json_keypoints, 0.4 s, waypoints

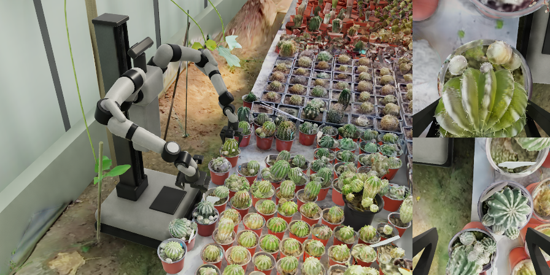R 389 -348 227, -3 26 -96, 99 11 0, 88. L 400 146 124, 2 -25 -97, -100 -9 0, 75. Camera 846 -1447 1299, -29 77 -56, 94 35 0
{"right": {"points": [393.2, -379.7, 343.1, 335.4, -354.0, 227.7, 442.9, -342.0, 227.2]}, "left": {"points": [397.8, 176.4, 239.9, 352.7, 141.6, 124.1, 447.4, 150.1, 123.7]}}

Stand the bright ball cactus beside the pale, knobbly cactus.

{"right": {"points": [393.2, -379.7, 343.1, 335.1, -354.1, 227.7, 443.1, -342.0, 227.2]}, "left": {"points": [397.3, 178.0, 236.6, 345.1, 142.5, 120.8, 454.1, 152.2, 120.3]}}
